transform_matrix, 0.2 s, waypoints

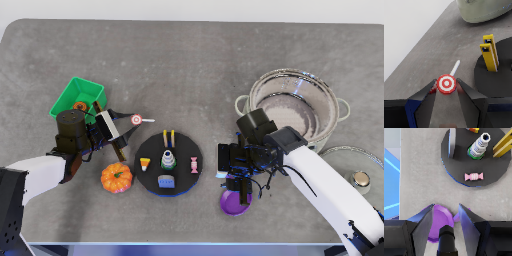R 253 -106 128, 3 43 -90, 100 -5 1, 35. L 426 127 99, 61 -71 -36, -77 -42 -47, 29. Camera -39 -15 904, 48 -2 -88, -1 -100 1
right matrix: 0.037 0.999 0.028 0.253 0.902 -0.046 0.429 -0.106 0.429 0.010 -0.903 0.128; gripper: 0.035
left matrix: -0.182 -0.772 0.608 0.426 -0.567 -0.423 -0.707 0.127 0.803 -0.474 -0.361 0.099; gripper: 0.029

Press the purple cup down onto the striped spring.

right matrix: 0.037 0.999 0.029 0.253 0.902 -0.046 0.428 -0.106 0.429 0.010 -0.903 0.128
left matrix: -0.177 -0.779 0.601 0.424 -0.563 -0.420 -0.711 0.126 0.807 -0.465 -0.364 0.096; gripper: 0.000
